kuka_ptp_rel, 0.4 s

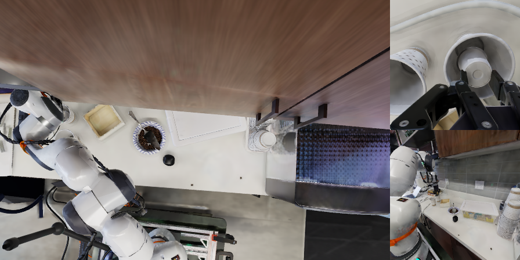R joints 31 42 16 -85 -15 124 136, 506 498 125, -1 -1 -100, 99 10 -1, 30. Camera 350 -92 1560, 11 1 -99, 13 -99 1

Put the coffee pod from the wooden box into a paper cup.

PTP_REL {A1 0.47, A2 1.46, A3 -0.64, A4 0.05, A5 -0.12, A6 1.48, A7 0.11}
GRIP(0.0)
